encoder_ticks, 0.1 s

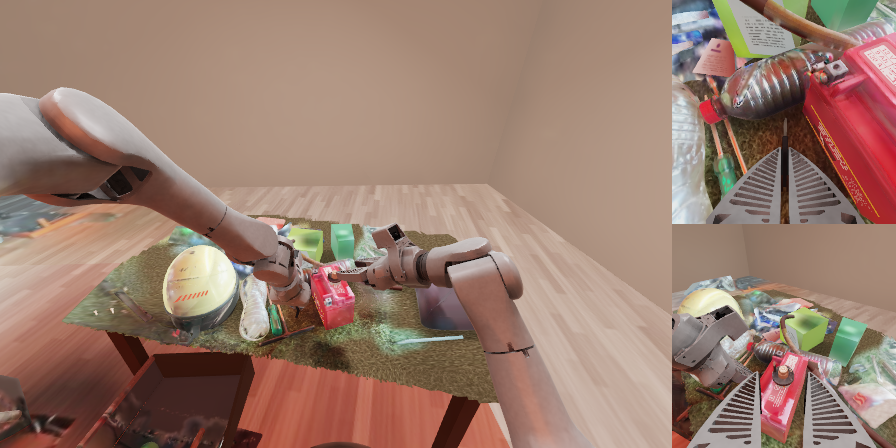R joints -65 -6 -11 -126 -27 -66 55, 445 -19 194, 62 56 -54, 67 -74 0, 59. L joints -32 21 148 -92 -150 -1 29, 476 131 23, 45 -4 -89, -10 -100 -1, 6. Base. Camera -114 25 660, 86 -1 -50, -1 -100 0
1309,1981,1926,614,1743,1300,2679,59,1684,2287,3731,1004,341,2040,2372,6,0,0,2048

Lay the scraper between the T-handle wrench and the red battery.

1309,1981,1926,614,1743,1300,2679,60,1688,2285,3731,1010,341,2041,2370,0,0,0,2048
